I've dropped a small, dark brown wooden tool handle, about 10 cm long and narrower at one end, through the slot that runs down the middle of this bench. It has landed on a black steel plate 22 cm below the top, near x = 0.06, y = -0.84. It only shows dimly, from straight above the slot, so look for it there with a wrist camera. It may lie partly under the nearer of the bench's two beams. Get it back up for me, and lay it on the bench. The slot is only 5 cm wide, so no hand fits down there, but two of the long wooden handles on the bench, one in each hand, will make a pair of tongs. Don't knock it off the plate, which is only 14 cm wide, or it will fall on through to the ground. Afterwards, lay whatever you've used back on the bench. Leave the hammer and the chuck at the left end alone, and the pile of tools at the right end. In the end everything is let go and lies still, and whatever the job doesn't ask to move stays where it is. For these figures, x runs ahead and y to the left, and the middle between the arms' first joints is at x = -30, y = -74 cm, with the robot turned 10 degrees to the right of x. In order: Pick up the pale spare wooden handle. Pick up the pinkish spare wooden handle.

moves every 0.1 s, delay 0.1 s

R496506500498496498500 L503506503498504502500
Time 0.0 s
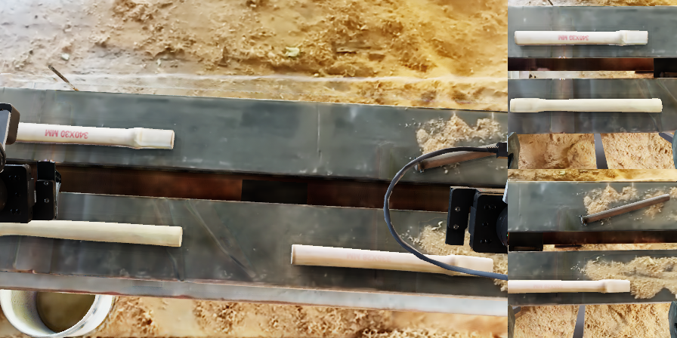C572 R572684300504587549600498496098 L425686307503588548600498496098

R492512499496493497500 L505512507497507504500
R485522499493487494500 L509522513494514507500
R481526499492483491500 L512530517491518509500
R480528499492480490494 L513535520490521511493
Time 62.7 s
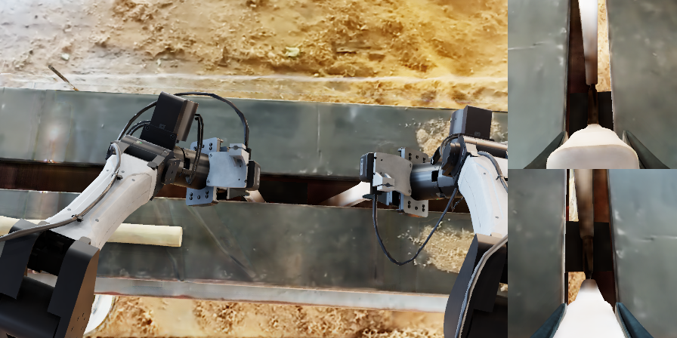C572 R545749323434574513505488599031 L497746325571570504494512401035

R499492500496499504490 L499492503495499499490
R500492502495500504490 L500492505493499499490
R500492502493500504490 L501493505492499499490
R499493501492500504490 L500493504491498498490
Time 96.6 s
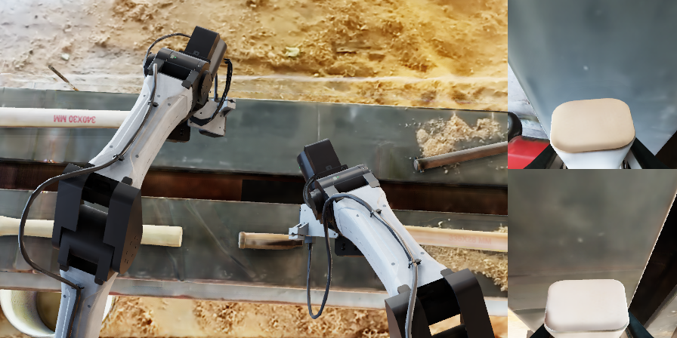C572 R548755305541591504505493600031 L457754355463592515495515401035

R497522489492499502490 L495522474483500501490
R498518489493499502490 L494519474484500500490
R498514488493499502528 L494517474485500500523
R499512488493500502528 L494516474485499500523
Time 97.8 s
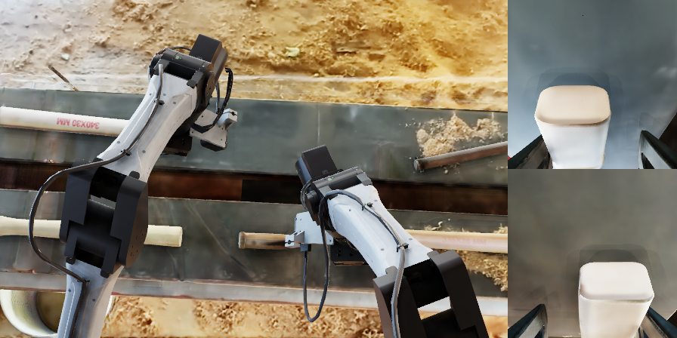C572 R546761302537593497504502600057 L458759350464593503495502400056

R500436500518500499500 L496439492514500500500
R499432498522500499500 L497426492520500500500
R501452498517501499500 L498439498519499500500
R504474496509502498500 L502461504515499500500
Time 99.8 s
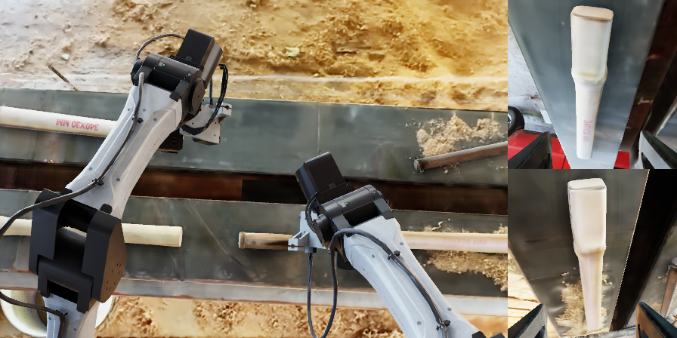C572 R547740300539591515504482598057 L456739347463591518495518402056

hold
hold
hold
hold
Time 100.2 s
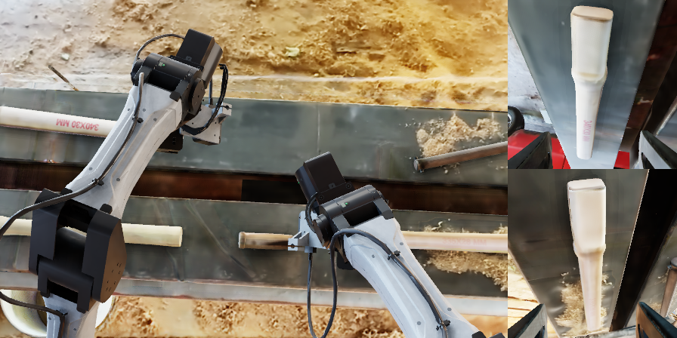C572 R546740300539591515504482598057 L456739347463591518495518402056

hold
hold
hold
hold
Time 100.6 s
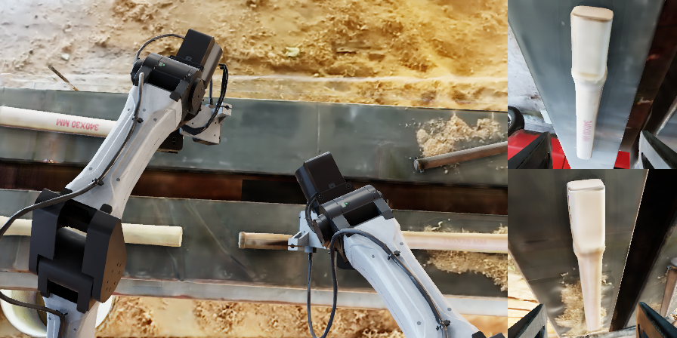C572 R546740301539591515504482598057 L456739347463591518495518402056

hold
hold
hold
hold
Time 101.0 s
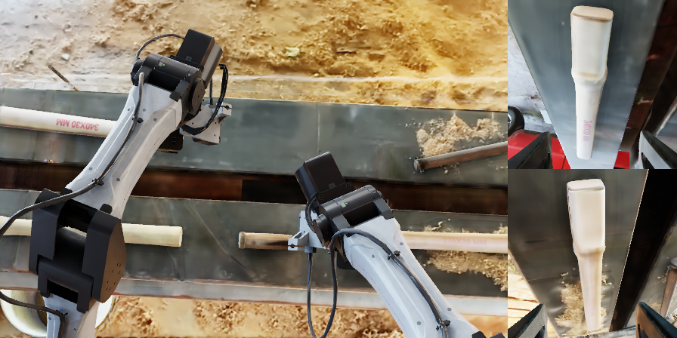C572 R546740301539591516504482598057 L456739347463591518495518402056

done
